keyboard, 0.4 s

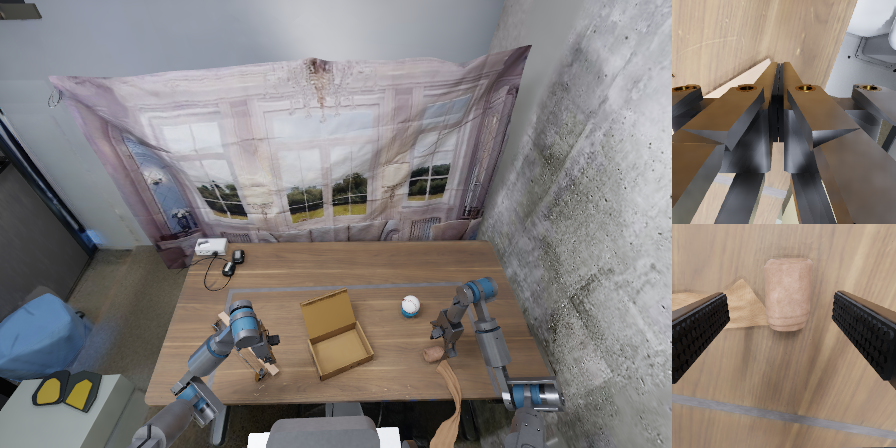R 390 1211 528, 1 100 -1, -27 2 96, 74. L -198 1135 449, 10 99 3, 31 0 -95, 0. Camera 1304, 1 72 69, 100 -1 0

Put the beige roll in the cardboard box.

R> f16 w4 z2 L> r1
